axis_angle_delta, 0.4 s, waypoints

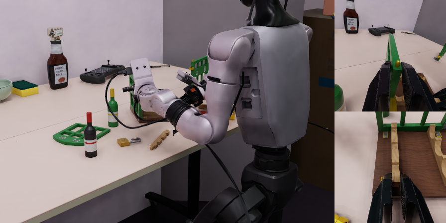R 308 1 25, 43 75 -50, 87 -49 0, 9. L 343 105 119, 84 -54 -2, -53 -83 16, 12. Camera -585 954 466, 66 -68 -32, -72 -69 0

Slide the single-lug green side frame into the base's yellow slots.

right position: -0.2 -0.2 -0.5; rotation: -0.37 0.92 -0.08 1.7; gripper: 0.0
left position: -0.1 -0.2 -0.1; rotation: 0.47 0.57 -0.67 0.3; gripper: 0.0
